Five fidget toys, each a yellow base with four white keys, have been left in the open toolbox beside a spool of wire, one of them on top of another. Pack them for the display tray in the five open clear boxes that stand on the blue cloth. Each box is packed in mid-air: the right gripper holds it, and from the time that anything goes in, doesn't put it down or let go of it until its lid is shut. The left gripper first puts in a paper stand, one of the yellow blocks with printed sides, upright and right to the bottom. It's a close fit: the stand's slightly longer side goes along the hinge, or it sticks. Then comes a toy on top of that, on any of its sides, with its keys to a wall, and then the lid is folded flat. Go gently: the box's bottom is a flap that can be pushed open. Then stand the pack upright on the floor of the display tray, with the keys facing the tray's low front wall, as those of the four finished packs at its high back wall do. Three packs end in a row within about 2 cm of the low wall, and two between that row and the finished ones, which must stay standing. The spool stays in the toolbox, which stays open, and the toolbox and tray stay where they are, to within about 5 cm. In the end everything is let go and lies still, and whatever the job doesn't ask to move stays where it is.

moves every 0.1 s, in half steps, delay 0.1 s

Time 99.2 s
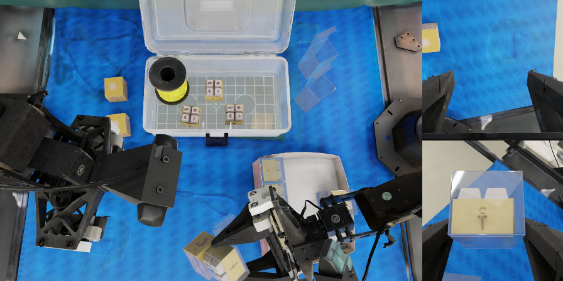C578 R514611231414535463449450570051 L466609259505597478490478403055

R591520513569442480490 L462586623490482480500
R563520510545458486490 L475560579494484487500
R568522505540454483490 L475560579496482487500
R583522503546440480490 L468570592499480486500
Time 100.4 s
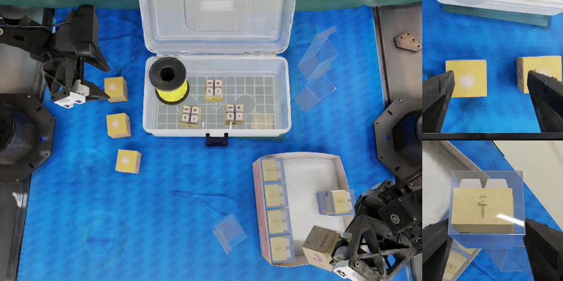C578 R557618234491591460443462427051 L450643313547588499509494401055

R547548499532418447490 L487562516508496500500
R539552499528422440490 L491546504
R533556500526424436490 L492534499495496503500
R520562502520440439490 L491526496493498505500
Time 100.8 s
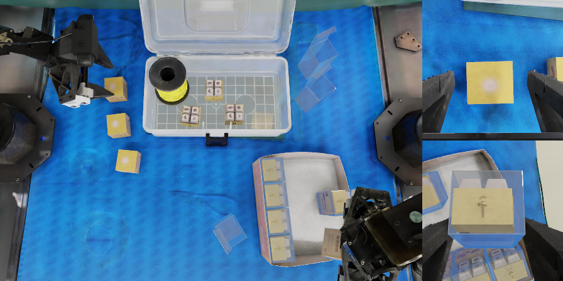C578 R565626234538592488487492401051 L450650317550586506508502400055

R516564501517452444490 L491522496495498505500
R510568502511474453490 L489520496495496505500
R506570499507488463490 L491520496495496505500
R504558499503496472490 L491520496495496505500
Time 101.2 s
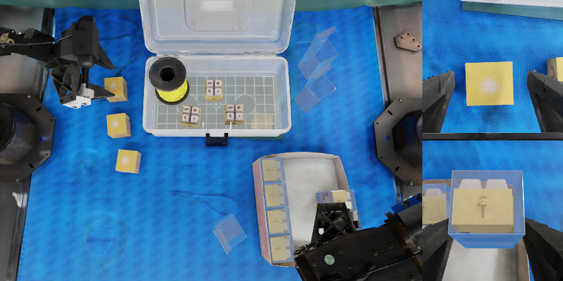C578 R567637234561579504507499400051 L450650317551586506508502400055

R504544501502498478490 L491518496495498505500
R504526501503500484490 L491518496493498505500
R502514502502502488490 L491518496493498505500
R502510502502502490490 L491518496495496505500
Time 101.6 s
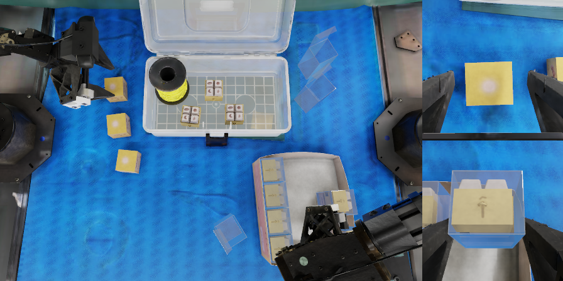C578 R568641233565576505509499400051 L450650317551586505507502400055

R501508504502502490490 L491520496495496505500
R502508502501502492490 L491518496495496505500
R501508504501502492490 L491518496495496505500
R501508504501502492490 L491518496493496505500
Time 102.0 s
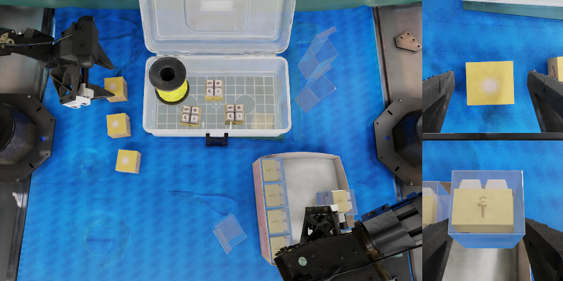C578 R568641233565575505509499400051 L449650317551586506508502400055

R502508502501502492490 L491518496493496505500
R501508504501502492490 L493518497495496505500
R501508504501502492490 L491518496495498505500
R502508502501502492490 L491518496495498505500
R501508504501502492490 L491518496493496505500
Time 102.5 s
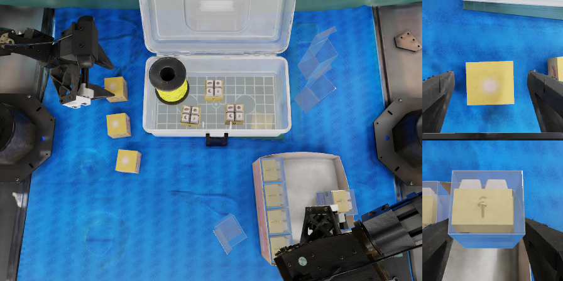C578 R568641233565575505509499400051 L449650317551586506508502400055

R502508502501502492490 L493518497495496505500
R501508504501502492490 L491518496495498505500
R502508502501502492490 L491518496495498505500
R501508504501502492490 L491518496493496505500
R502508502501502492490 L491518494493498505500
R501508504501502492490 L491518496495498505500
R501508504501502492490 L490518498495496505500
R501508504501502492490 L490518498495496505500
R502508502501502492490 L493518497495496505500
R502508502501502492490 L493518497495496505500
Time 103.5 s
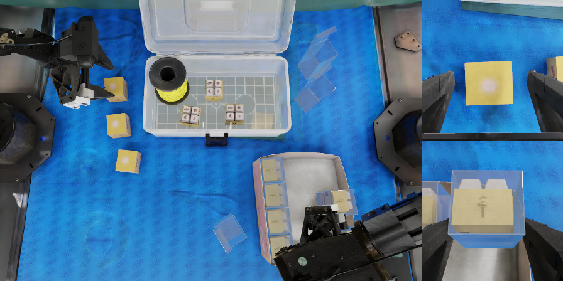C578 R568642233566575505509499400051 L449650317551586506507502400055

R500506502501502494490 L491518496495496505500
R502504502501502494490 L491518496493496505500
R502506502501502494490 L491518496493496505500
R501510504501502492490 L491518496495496505500
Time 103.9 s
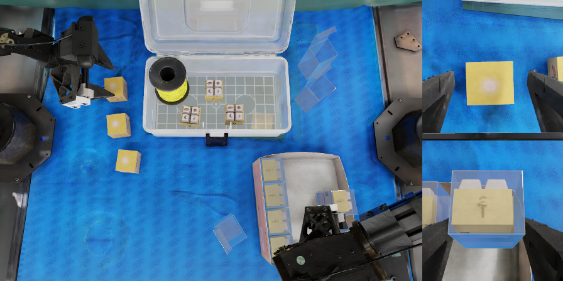C578 R568642233566575505508499400051 L449650317551586506508502400055

R501514506502502488490 L491518496495498505500
R503526507501502484490 L491518496495498505500
R505536507502500480490 L491518496493496505500
R507544503501500482490 L491518496493496505500
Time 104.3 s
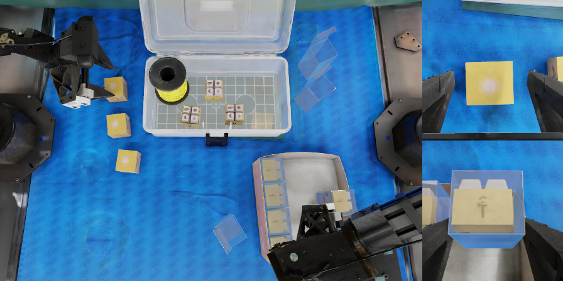C578 R568645234570571505508499400051 L449650317551586506508502400055

R511546498501502482490 L491518496495496505500
R509544496503502486490 L490518498495496505500
R509542496502502488490 L491518496495498505500
R509536498501500492490 L491518496495498505500
